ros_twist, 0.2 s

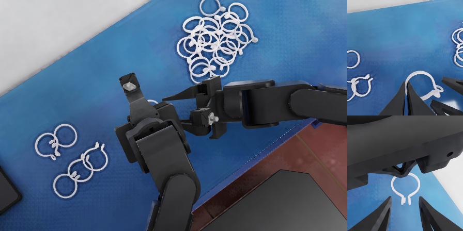R 512 13 86, 58 72 -39, 81 -42 41, 40. L 530 64 89, 55 -11 -83, -20 -98 0, 3. Base. Camera 328 142 885, 21 -15 -97, -59 -80 0

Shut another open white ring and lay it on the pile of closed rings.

right_twist: {linear: {x: 0.007, y: 0.012, z: -0.007}, angular: {x: 0.00, y: 0.00, z: 0.00}}
right_gripper: {position: 0.040}
left_twist: {linear: {x: 0.000, y: 0.000, z: 0.000}, angular: {x: 0.00, y: 0.00, z: 0.00}}
left_gripper: {position: 0.000}
cmd_vel: {linear: {x: 0.000, y: 0.000}, angular: {z: 0.00}}
